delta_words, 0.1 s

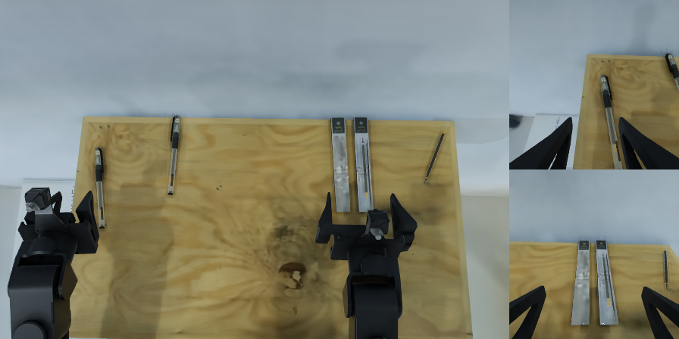R 165 753 126, 3 37 93, 100 -3 -2, 99. L -305 763 132, -2 57 82, 100 0 3, 48. Camera 826, -1 97 23, 100 1 0

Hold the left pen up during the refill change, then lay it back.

R left 1 up 2 away 1 L right 16 up 5 away 8 tipnear 12 ccw 2 tipright 1 close 13
